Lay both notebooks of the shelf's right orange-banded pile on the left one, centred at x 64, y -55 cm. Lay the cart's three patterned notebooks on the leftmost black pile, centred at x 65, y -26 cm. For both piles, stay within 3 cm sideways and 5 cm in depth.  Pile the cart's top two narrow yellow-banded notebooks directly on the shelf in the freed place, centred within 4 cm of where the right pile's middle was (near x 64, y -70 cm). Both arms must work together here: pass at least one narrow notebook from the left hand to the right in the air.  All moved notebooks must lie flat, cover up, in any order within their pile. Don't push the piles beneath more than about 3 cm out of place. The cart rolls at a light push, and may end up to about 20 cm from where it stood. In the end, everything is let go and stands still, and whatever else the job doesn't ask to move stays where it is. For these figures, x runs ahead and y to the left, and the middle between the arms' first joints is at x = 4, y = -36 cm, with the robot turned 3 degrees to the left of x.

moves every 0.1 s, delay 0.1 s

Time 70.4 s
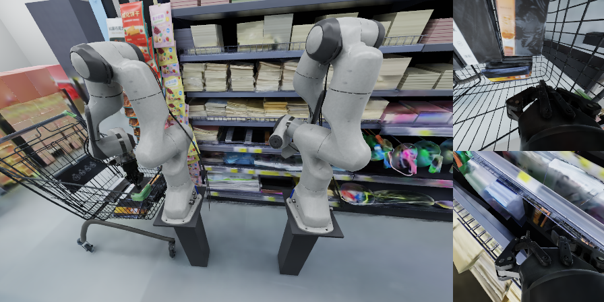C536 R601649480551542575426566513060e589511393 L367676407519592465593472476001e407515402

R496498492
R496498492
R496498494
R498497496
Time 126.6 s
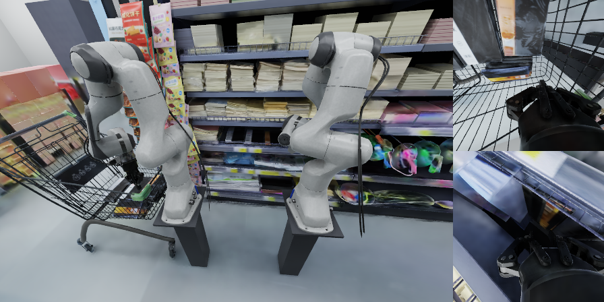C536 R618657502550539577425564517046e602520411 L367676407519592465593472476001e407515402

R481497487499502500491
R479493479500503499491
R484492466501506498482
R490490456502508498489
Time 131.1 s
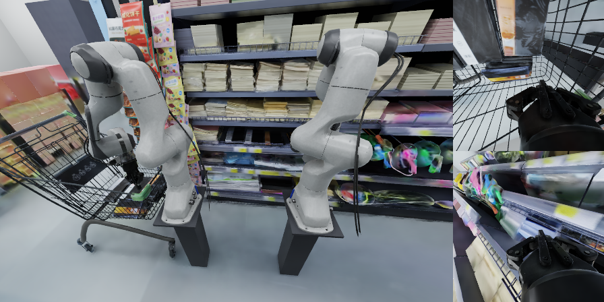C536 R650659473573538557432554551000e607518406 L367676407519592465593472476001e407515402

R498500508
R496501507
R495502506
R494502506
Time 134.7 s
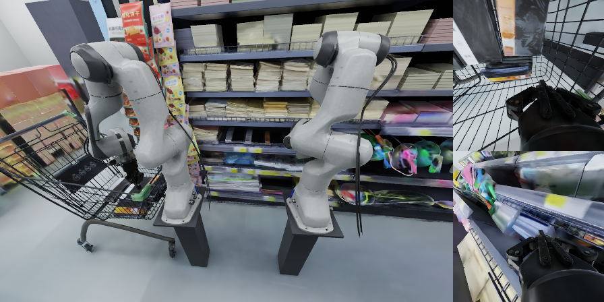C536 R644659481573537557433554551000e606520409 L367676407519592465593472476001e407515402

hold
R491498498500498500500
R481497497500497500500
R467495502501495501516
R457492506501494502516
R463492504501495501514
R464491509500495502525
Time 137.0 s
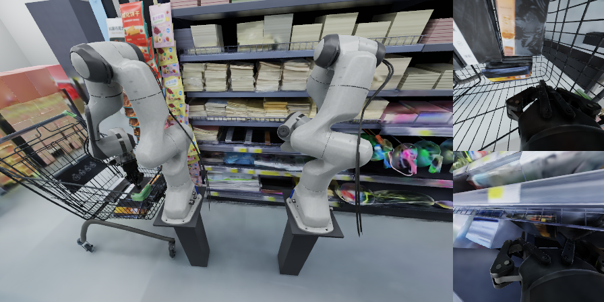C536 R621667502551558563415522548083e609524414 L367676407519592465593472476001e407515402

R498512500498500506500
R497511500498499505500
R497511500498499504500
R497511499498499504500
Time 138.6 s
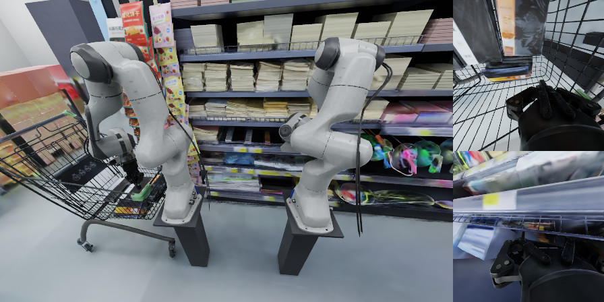C536 R620671502548562562414520546083e611526416 L367676407519592465593472476001e407515402

hold
hold
hold
R502499499
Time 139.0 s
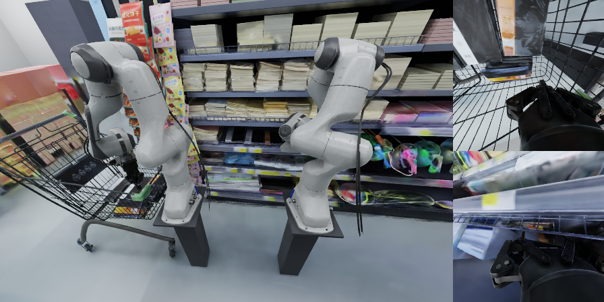C536 R620671502548562562414520547083e611526416 L367676407519592465593472476001e407515402

R503499499501500499500
R504499500
R505499500501499498500
R505498500
R505498500
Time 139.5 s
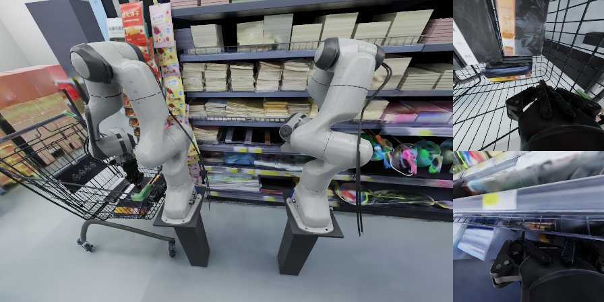C536 R621671502548562563414520546083e611526416 L367676407519592465593472476001e407515402

R505498499501499497500
R506498499501499497500
R506498499
R505499499
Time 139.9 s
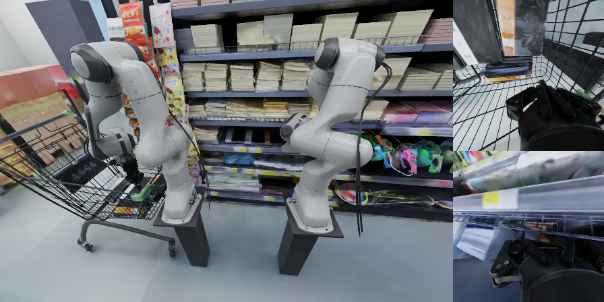C536 R622671502547561563413520545083e611526416 L367676407519592465593472476001e407515402

R505499498
R505499498
R505499498
R505499498
R505499498
R505499498
R505499498
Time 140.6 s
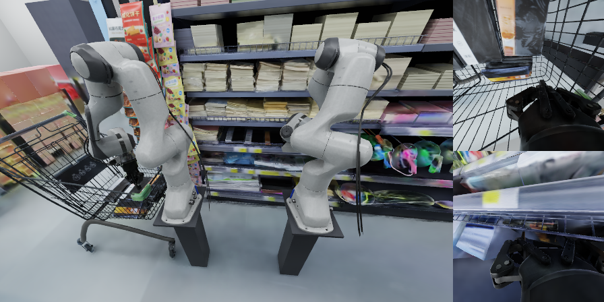C536 R622671502548560564413521545083e611526416 L367676407519592465593472476001e407515402

R504499498
R503500499
R502500499
hold
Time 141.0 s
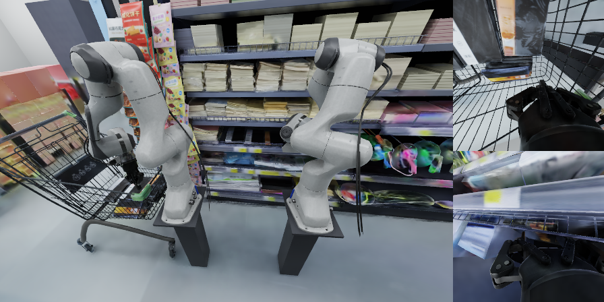C536 R623671502549559564414522545083e611526416 L367676407519592465593472476001e407515402

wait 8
R502500501
R502500502501501500500
R502500503
R502500505
R501501506502501500500
R501501507
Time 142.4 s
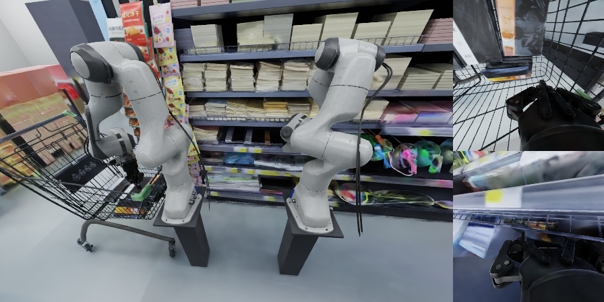C536 R624670502550559564414522546083e611526416 L367676407519592465593472476001e407515402

R500501507
R499501507
R499501507
R499501507
R499501507
R499501507
R499501507
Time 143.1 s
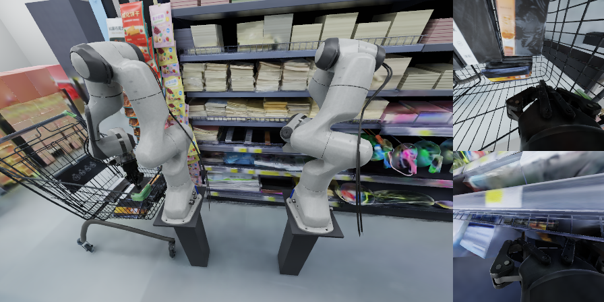C536 R624670502550558564414522547083e611526416 L367676407519592465593472476001e407515402

R499501506
R498501505
R498501503
R498501502
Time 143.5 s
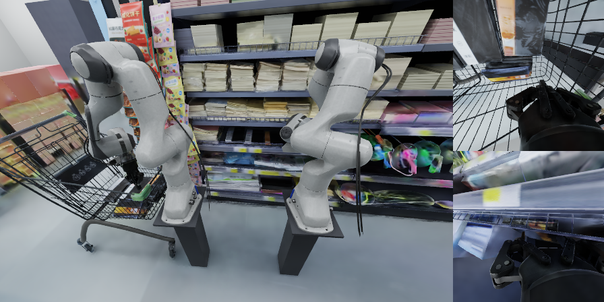C536 R624671504550558564415521548083e612527417 L367676407519592465593472476001e407515402

R498500501
R498500500
R498500500
R498500500
R498500500
R498500499
R498500499
R498500499
R498500499
R499500499501500500500
R500500499
R500498499502500499500
R500497499501499498500
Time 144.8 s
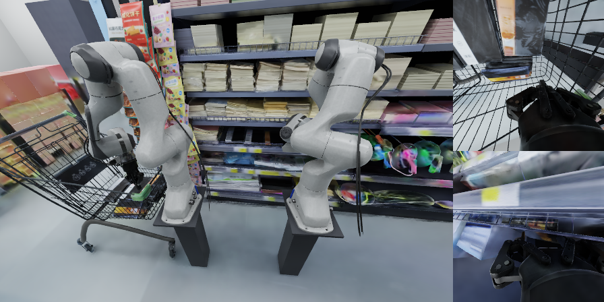C536 R624671504550558565415521548083e612527417 L367676407519592465593472476001e407515402

R501496499501499497500
R501494499501498496500
R501492499500496492500
R502491499499494488500
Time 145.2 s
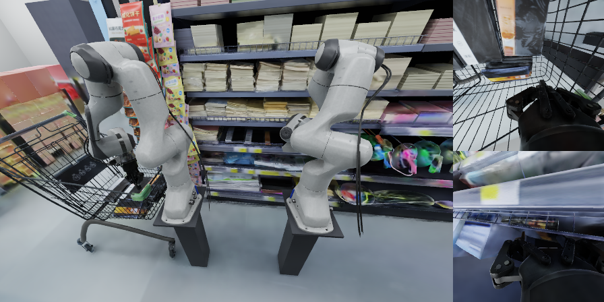C536 R624670505550556566414522547083e612527417 L367676407519592465593472476001e407515402

R502490498498493485500
R502489498497492484500
R502488498496491483500
R502487498495491482500
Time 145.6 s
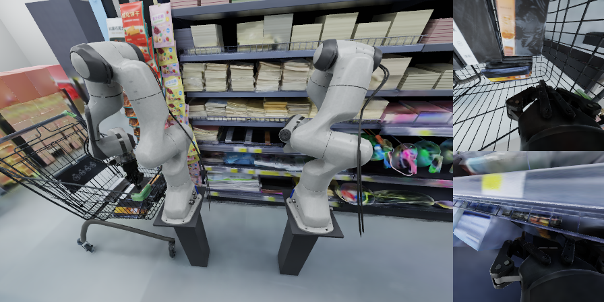C536 R624668506552551568415533540083e610527418 L367676407519592465593472476001e407515402

R502486498495491482500
R502485498495491481500
R503487496496494485500
R504489496497496490500
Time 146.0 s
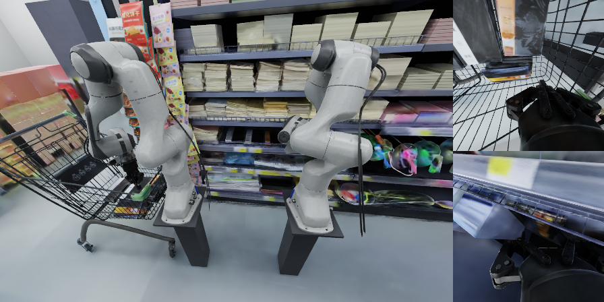C536 R624666507554546571418547532083e609527419 L367676407519592465593472476001e407515402

R504491495498498493500
R504491495499499495500
R505491495499499495500
R505491495499499495500
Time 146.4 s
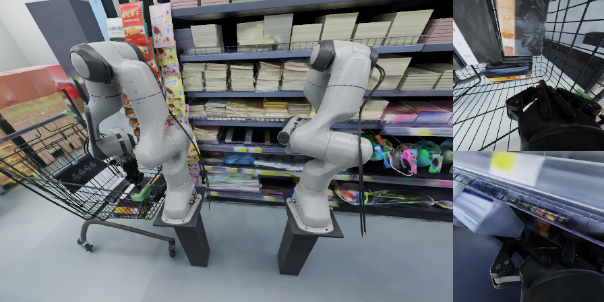C536 R624666507554546571418549531083e608527419 L367676407519592465593472476001e407515402

R504492494499499496500
R505494494
R505496494
R505498495
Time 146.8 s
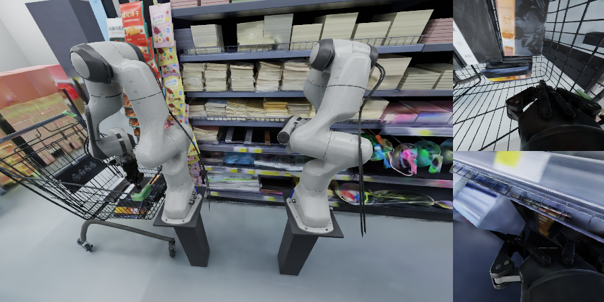C536 R623664507554544572419552529083e607526418 L367676407519592465593472476001e407515402

R505500496
R505502497
R505502498
R504502499
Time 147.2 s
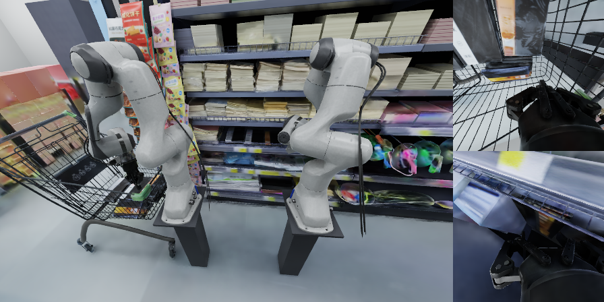C536 R624664506554544572420552529083e607525417 L367676407519592465593472476001e407515402

R504502500
R503501501
R503501501
R503501501
R503501501
R503501501
R503501501
R503501501
R503501501
R503501501
R499500500
R495499499
R491497497
R486495494
R480487487499501502484
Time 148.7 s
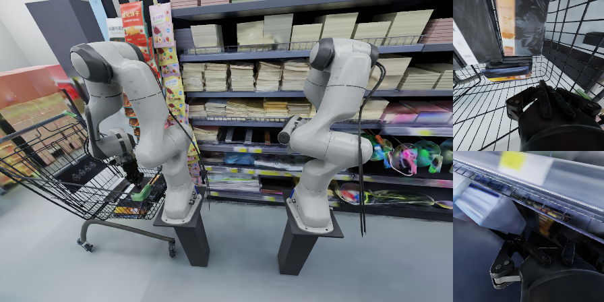C536 R624664505555544571420552529083e606524416 L367676407519592465593472476001e407515402

R474480481498501503484
R468473473498501505469
R466470465496501507479
R463471461496500509460
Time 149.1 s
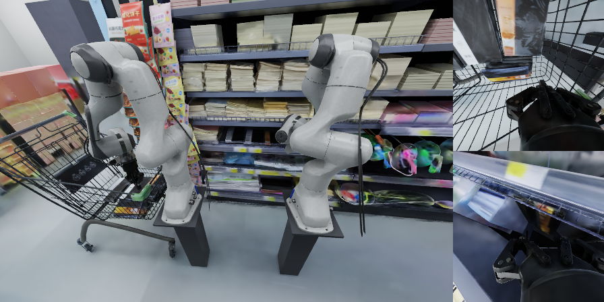C536 R620658496557547567420551532056e600519409 L367676407519592465593472476001e407515402

R461473459497500510462
R461475458497501511471
R466481469499500509481
R471480468499501511468
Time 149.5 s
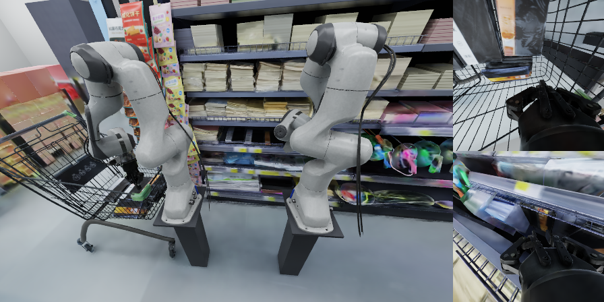C536 R615652485556553563418547533022e591512395 L367676407519592465593472476001e407515402

R475480466498501513477
R477479462498502515478
R493478464498501514487
R508478467499501513500
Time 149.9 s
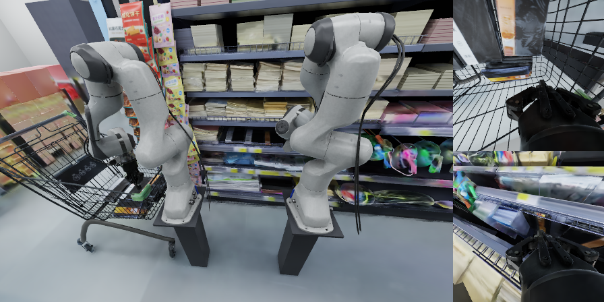C536 R612649475553561560415541534000e584509383 L367676407519592465593472476001e407515402

R520480470498500513500
R514486480499499510500
R517489484499499509500
R519492486499498509500
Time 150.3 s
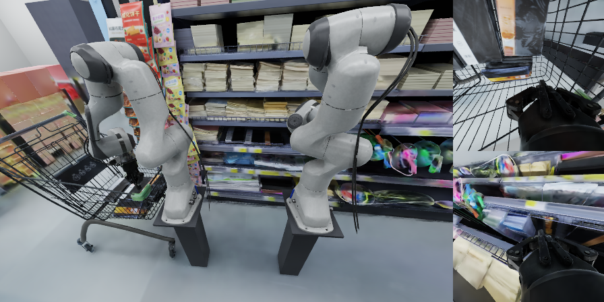C536 R621644467550565558413535536000e580508371 L367676407519592465593472476001e407515402

R525493485498498510500
R519495489498498509500
R522495492498498508500
R525494495498497508500
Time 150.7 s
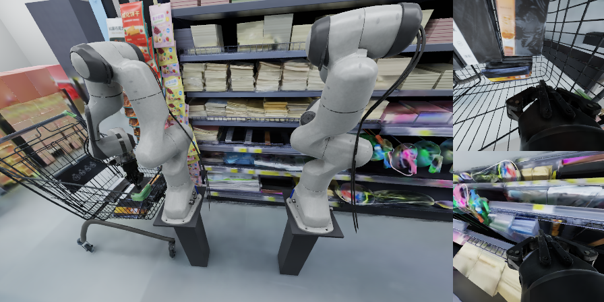C536 R631642461546568557412530536000e581508368 L367676407519592465593472476001e407515402

R531494495498497508500
R524495498498498507500
R525498500497498507500
R526501501497497506500e545501498
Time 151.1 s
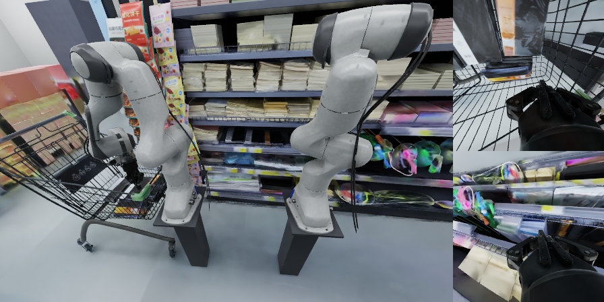C536 R643639456544569557411526537000e587508365 L367676407519592465593472476001e407515402

R533503501497497506500e559503492
R527505501496496504500e552504494
R534505500496494502500e557508489
R540504500496492500500e562513482
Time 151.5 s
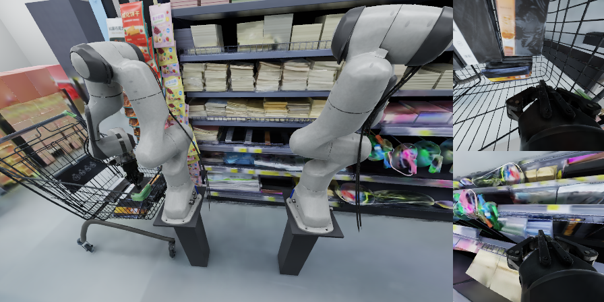C536 R650640455543570557411523538000e597509360 L367676407519592465593472476001e407515402

R546502501497491498500e567520471
R539499503498491498500e556519472
R542497503501489496500e560528458
R545495504503488495500
